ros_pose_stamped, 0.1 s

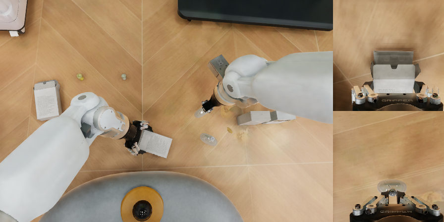R 466 -234 76, 0 0 -100, 49 -87 0, 14. L 360 -26 20, -18 -46 -87, 93 -36 0, 74. Camera 306 -3 776, 21 -12 -97, -5 -99 11
right_pose: {position: {x: 0.4660, y: -0.2343, z: 0.0765}, orientation: {x: -0.967, y: -0.253, z: 0.000, w: 0.000}}
right_gripper: {position: 0.0141}
left_pose: {position: {x: 0.3596, y: -0.0255, z: 0.0200}, orientation: {x: 0.796, y: 0.548, z: -0.213, w: 0.145}}
left_gripper: {position: 0.0743}

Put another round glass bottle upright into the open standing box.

right_pose: {position: {x: 0.4659, y: -0.2343, z: 0.0765}, orientation: {x: -0.968, y: -0.253, z: 0.001, w: 0.001}}
right_gripper: {position: 0.0068}
left_pose: {position: {x: 0.3597, y: -0.0257, z: 0.0202}, orientation: {x: 0.796, y: 0.548, z: -0.213, w: 0.145}}
left_gripper: {position: 0.0699}
